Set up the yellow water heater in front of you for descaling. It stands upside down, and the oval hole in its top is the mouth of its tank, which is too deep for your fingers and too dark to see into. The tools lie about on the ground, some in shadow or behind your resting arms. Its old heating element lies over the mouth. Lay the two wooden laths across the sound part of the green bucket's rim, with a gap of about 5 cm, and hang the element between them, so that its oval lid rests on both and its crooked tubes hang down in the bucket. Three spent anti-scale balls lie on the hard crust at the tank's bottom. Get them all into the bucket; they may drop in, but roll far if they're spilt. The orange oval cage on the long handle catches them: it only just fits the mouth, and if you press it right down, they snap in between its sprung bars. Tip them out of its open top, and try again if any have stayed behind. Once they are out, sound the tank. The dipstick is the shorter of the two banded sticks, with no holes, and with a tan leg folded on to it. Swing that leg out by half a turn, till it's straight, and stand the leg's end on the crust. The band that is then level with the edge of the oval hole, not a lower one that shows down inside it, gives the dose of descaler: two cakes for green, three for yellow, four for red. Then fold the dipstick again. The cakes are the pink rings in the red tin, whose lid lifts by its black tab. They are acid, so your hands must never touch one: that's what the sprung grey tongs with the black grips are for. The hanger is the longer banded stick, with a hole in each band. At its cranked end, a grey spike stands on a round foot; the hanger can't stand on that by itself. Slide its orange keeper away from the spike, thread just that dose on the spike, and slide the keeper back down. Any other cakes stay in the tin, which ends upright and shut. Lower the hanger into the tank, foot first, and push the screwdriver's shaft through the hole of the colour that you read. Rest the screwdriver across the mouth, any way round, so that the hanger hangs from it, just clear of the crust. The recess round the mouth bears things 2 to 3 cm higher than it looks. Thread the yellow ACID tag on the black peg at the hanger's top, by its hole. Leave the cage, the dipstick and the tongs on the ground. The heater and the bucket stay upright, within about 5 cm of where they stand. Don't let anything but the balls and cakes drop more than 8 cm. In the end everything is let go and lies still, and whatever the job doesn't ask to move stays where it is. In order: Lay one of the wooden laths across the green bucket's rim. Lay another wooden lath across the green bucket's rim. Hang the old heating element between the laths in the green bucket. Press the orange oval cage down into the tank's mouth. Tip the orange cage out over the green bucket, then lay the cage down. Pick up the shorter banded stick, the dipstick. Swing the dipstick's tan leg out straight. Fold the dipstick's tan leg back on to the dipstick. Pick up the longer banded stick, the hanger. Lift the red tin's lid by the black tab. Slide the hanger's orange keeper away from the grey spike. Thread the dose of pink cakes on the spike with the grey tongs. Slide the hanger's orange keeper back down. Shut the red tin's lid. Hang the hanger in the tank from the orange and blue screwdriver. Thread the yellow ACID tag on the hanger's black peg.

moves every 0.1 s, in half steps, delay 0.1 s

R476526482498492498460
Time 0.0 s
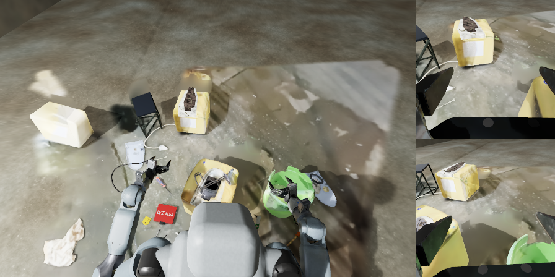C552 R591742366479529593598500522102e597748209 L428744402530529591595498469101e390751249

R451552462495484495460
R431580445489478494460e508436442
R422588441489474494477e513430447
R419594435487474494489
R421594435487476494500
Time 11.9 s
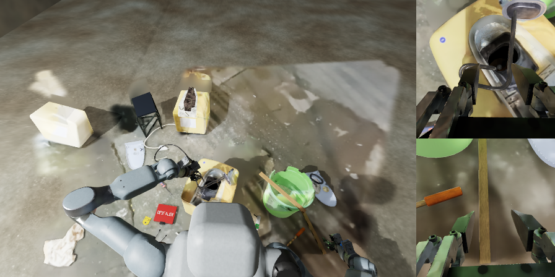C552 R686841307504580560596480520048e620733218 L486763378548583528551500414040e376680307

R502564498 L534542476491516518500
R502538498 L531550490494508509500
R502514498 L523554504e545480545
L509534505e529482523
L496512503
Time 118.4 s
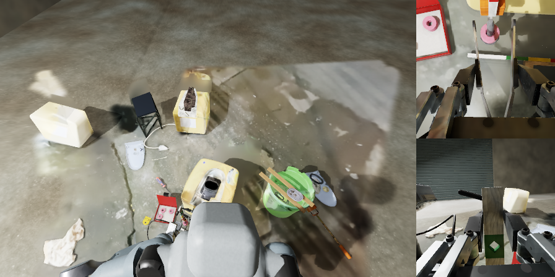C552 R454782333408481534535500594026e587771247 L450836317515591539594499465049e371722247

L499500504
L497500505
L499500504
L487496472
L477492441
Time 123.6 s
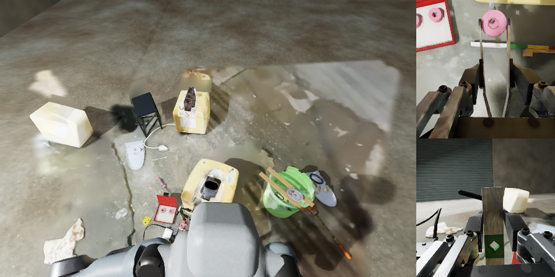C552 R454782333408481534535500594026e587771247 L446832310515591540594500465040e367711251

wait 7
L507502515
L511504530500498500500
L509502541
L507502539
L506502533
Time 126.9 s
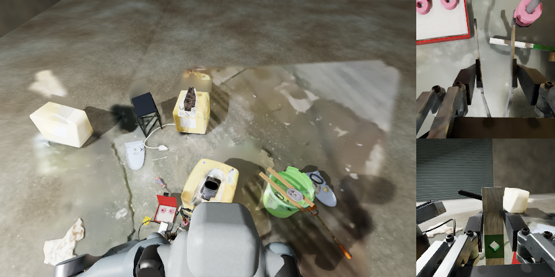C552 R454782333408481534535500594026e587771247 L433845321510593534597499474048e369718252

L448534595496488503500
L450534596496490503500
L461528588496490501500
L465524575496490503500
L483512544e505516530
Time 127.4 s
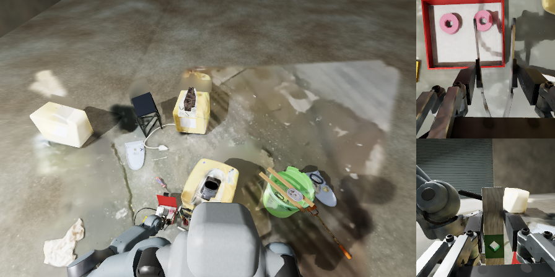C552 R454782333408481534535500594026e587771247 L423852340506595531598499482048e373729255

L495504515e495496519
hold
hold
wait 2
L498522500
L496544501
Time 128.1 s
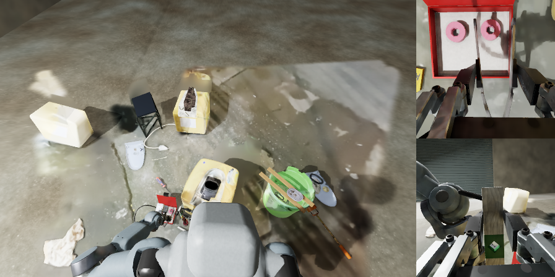C552 R454782333408481534535500594026e587771247 L421854344505595531599500484048e374732259

L497546496
L496534499e502506520
L498526502e500500524
L498526500
L500518498500502500485
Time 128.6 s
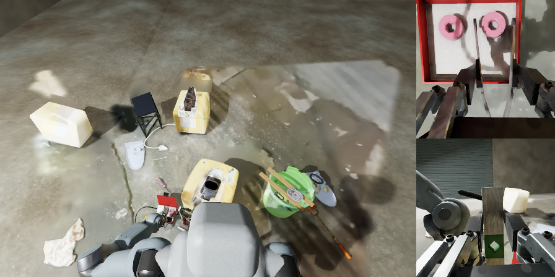C552 R454782333408481534535500594026e587771247 L421863344505595531599500484048e375735262

L502508498500500500485
L500500500500500500489
L502500502500500500494
L502500502500500498494
L502500500500500498494
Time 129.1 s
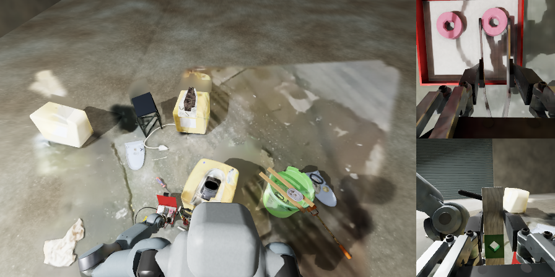C552 R454782333408481534535500594026e587771247 L421864344505595531599500483039e376735262

L500472498500500500504
L500446498
L508428488
L517426473502502500500e466430504
L527434446502504500500e468424502
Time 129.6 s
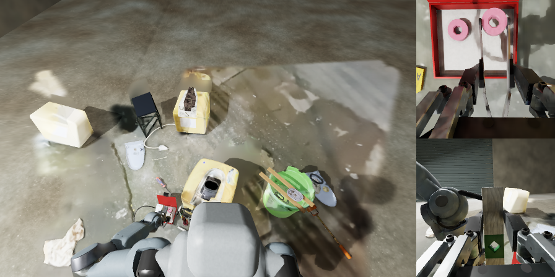C552 R454782333408481534535500594026e587771247 L420854343505595531599500484039e372728261

L536444429502508498500
L548458414500508498500
L548462416500506500500
L561464420504510497500
L564466424505514495500
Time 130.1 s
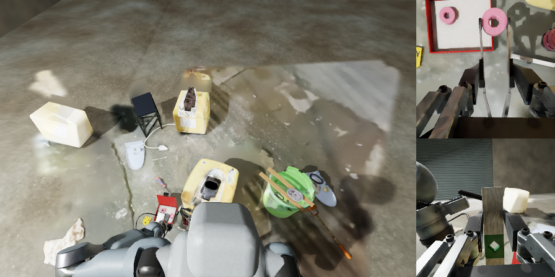C552 R454782333408481534535500594026e587771247 L428841327505594535598502480039e366713261

L570468425505516495500
L571468429505518495500
L564474440505514493500
L552480450505512495500
L529490468502506498500
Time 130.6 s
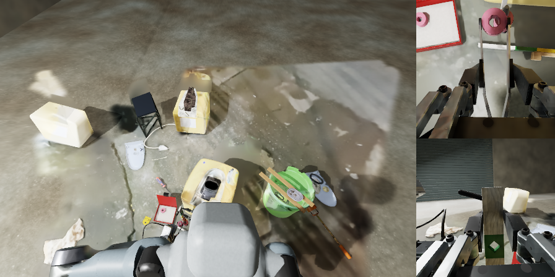C552 R454782333408481534535500594026e587771247 L443833312513591540594501467039e365709260

L513498483
L503500495
L504500497
L504500497
L504500497
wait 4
L507500515
L511502530
L512500543502500498500
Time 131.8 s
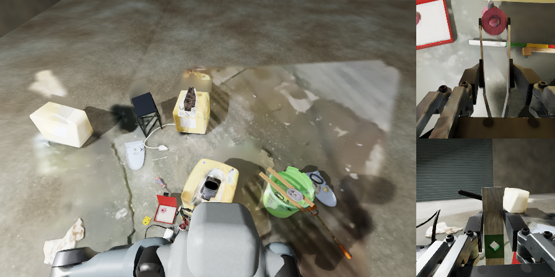C552 R454782333408481534535500594026e587771247 L447832310515591539594500465039e366710259

L507500539
L504500534
L506500532
L502500522
L498500513
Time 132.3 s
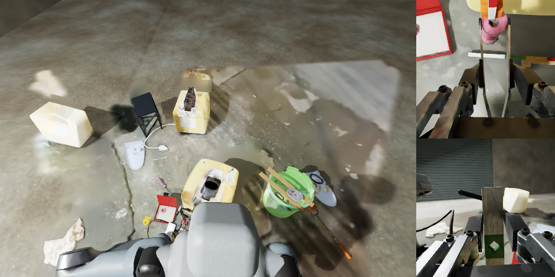C552 R454782333408481534535500594026e587771247 L450832317516591539594499465039e367715258

L497512507
L497522505
L497526505
L496528503
L496518503500500500514
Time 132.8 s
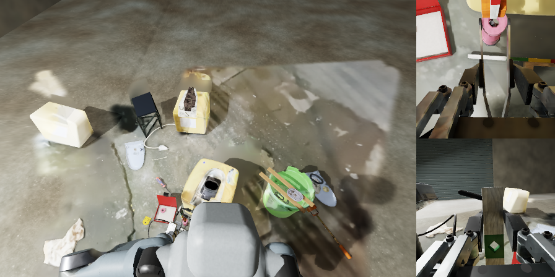C552 R454782333408481534535500594026e587771247 L450836318515591540594499465039e368718257

L498508500500500500506
L497500505
L497500505
L497500505
L497500505
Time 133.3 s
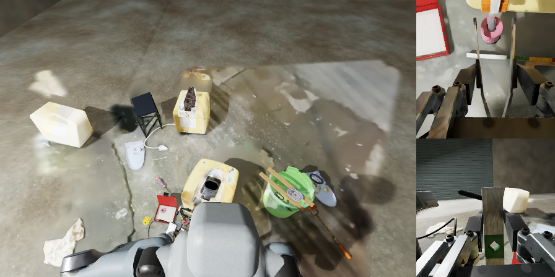C552 R454782333408481534535500594026e587771247 L450838318516591539594499465048e368719257

L497500505
L487496474
L478492445
L463502438494498501500
L451508454492494501500
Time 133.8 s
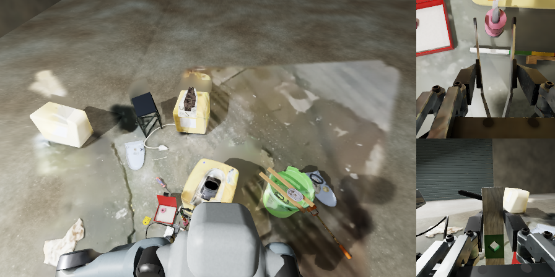C552 R454782333408481534535500594026e587771247 L446837313515590540594499466048e367714258

L438516503494492503500
L432526540492490503500
L427526568494490503500
L428526574496492503500
L428526574499492504500
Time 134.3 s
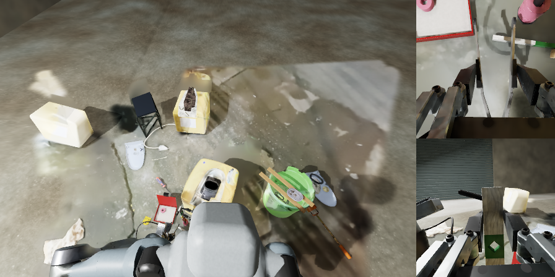C552 R454782333408481534535500594026e587771247 L431842317512593535596498473048e365708261

L430526573499492504500
L436526572496492503500
L434526575496492503500
L432526575498492502500e511540496
L432526573498492502500e512542500
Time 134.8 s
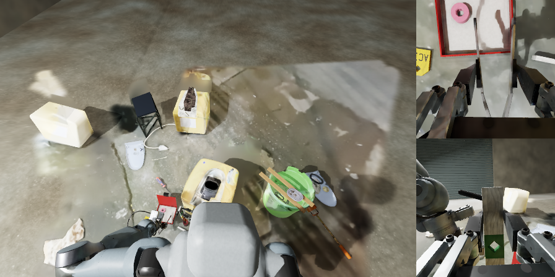C552 R454782333408481534535500594026e587771247 L415849334508595532598499479048e366714262

L440522563498492502500
L451518555498494502500
L473510531
L488502512
hold
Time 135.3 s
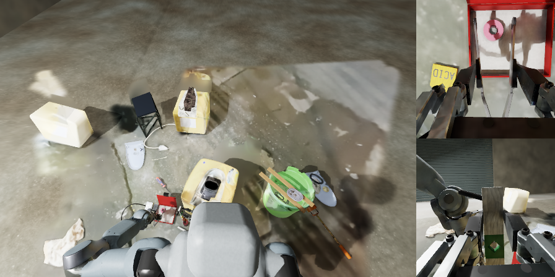C552 R454782333408481534535500594026e587771247 L404854346505595530599500483048e369722263

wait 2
L502522498
L504542497
L503542495
L498532498
L496526501
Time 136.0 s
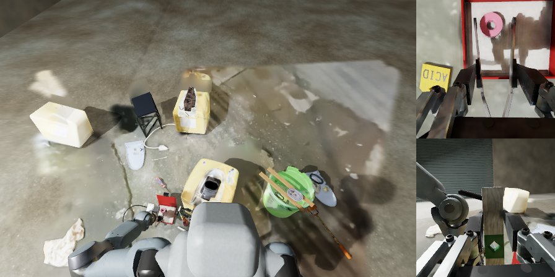C552 R454782333408481534535500594026e587771247 L405861345506595530599499483048e371727263

L498526500
L500516500500500500485e502504510
L498506500500500500485e498496511
L496500501500500500489
L498500500500500500494
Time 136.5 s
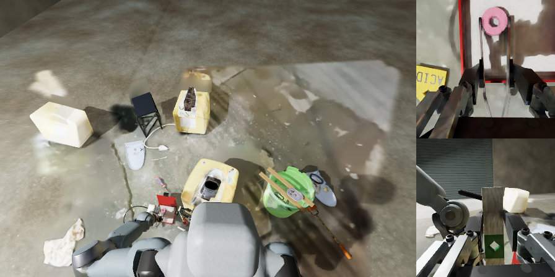C552 R454782333408481534535500594026e587771247 L405865345506595530599499483040e372729264

L500500500500500500494
L498500500500500500494
L498472500500500500504
L500444500
L514428489502504502500
L530428476504506499500
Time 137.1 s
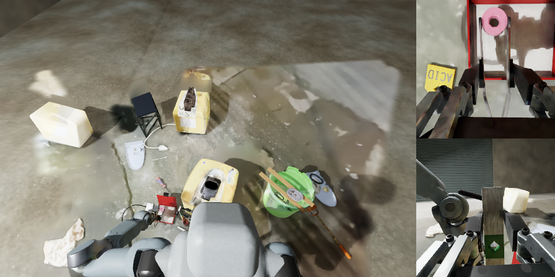C552 R454782333408481534535500594026e587771247 L404857346505595531599500484040e370723264

L553440456502506498500
L563448444
L574460434502504498500
L573466430502506498500
L576472426500508498500
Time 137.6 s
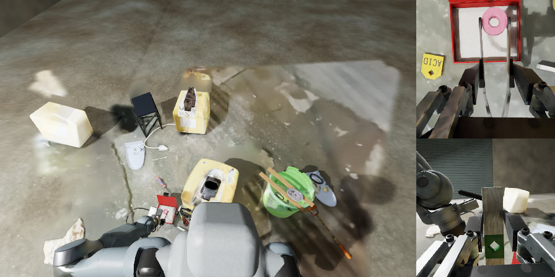C552 R454782333408481534535500594026e587771247 L416843335505594534598501481040e365710263

L577472429502508498500
L577474431503510495500
L577474431505512495500
L577474431505514495500
L579474431505514495500
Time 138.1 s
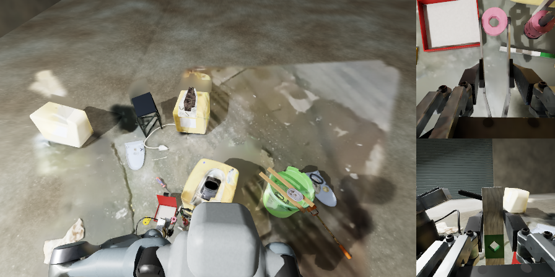C552 R454782333408481534535500594026e587771247 L433836320510592537596501472040e365706262

L569480443505512495500
L560484451503508495500
L532490472
L514496485
hold
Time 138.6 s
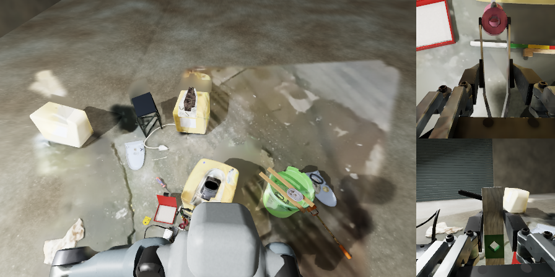C552 R454782333408481534535500594026e587771247 L446832309515590540594500465040e365709259

hold
hold
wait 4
L507502515
L514502532500500498500
L515500540
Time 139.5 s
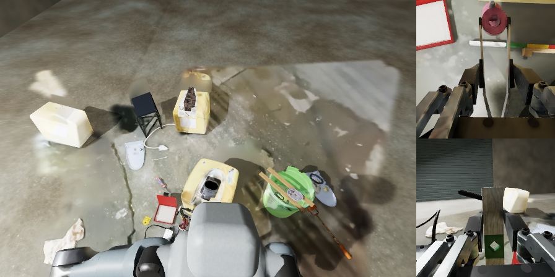C552 R454782333408481534535500594026e587771247 L447833310515591539594500465040e365710259

L509500539
L510502531
L508500531
L505500519
L502500512
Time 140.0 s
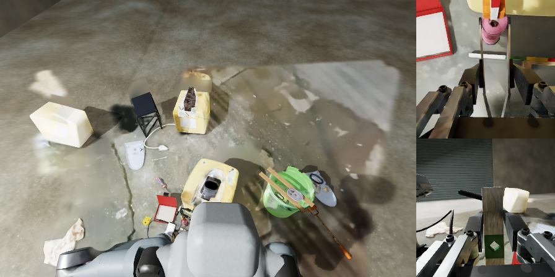C552 R454782333408481534535500594026e587771247 L450833317516590540594499465040e367715258

L501512504
L499524504
L498530502
L498530500
L498518500500500500514
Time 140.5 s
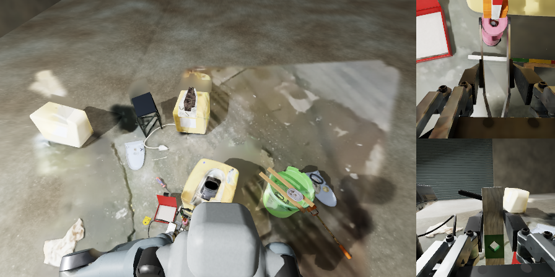C552 R454782333408481534535500594026e587771247 L450837318516590540594499465040e368718257

L498506502500500500506
hold
hold
hold
hold
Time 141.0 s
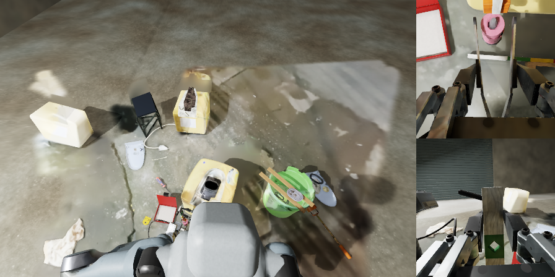C552 R454782333408481534535500594026e587771247 L450838318516590540594499465048e368719257

hold
L489496470
L477492439
L450506422502506498500
L426516428507512493500
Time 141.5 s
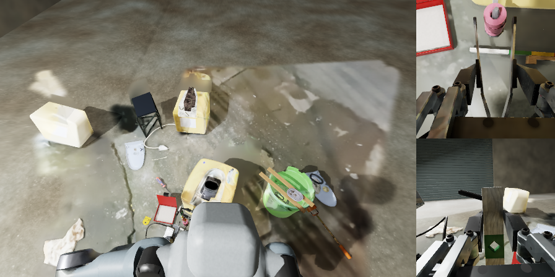C552 R454782333408481534535500594026e587771247 L446837311519588543593498464048e366712258

L390536451511516496500
L373550470515518495500
L366560491517518495500
L364568500516518497500
L379578507516516497500
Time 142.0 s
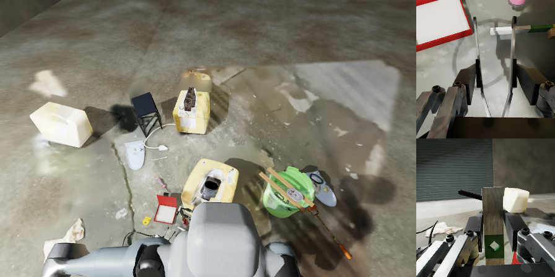C552 R454782333408481534535500594026e587771247 L419847306534579551586496449048e365704260

L392588511516514497500
L427582511512508500500e526586443
L449572509507504503500e530578450
L476556504
L482548503
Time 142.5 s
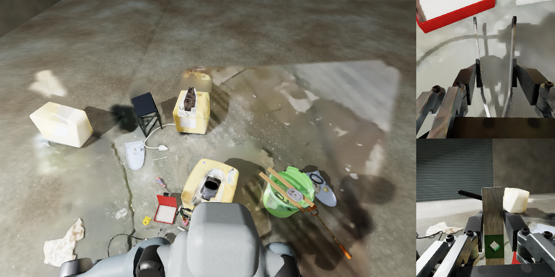C552 R454782333408481534535500594026e587771247 L406865307541573554581498442048e369719251

L491534508
L495526505
L496514503
L498504500e504506489
Le503502491
